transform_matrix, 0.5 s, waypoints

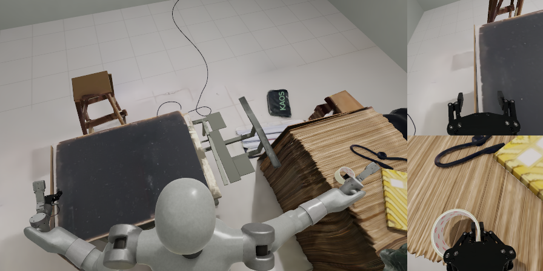R 358 -843 100, 42 -56 -71, -79 -61 1, 8. L 288 733 86, 72 38 -58, 32 -93 -20, 70. Camera -98 -23 1304, 52 -2 -86, -1 -100 2
right matrix: 0.436 -0.795 0.422 0.358 -0.560 -0.607 -0.564 -0.843 0.705 0.009 -0.709 0.100; gripper: 0.008
left matrix: 0.608 0.325 0.725 0.288 0.045 -0.925 0.377 0.733 0.793 -0.197 -0.577 0.086; gripper: 0.070

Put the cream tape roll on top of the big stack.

right matrix: 0.433 -0.795 0.426 0.359 -0.560 -0.607 -0.563 -0.842 0.706 0.005 -0.708 0.089; gripper: 0.000
left matrix: 0.608 0.324 0.725 0.288 0.044 -0.925 0.377 0.733 0.793 -0.197 -0.577 0.086; gripper: 0.071
